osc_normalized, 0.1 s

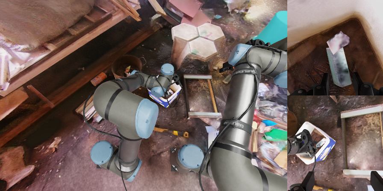R 377 -398 412, 26 31 -91, -2 -94 -33, 87. L 457 -130 53, 7 -10 -99, -91 -42 -2, 40. Camera -106 18 1016, 49 1 -87, 4 -100 1

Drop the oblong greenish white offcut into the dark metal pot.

[0.000, 0.000, 0.000, 0.000, 0.000, 0.000, -0.99, 0.001, -0.003, -0.017, 0.000, 0.000, 0.000, 0.07]
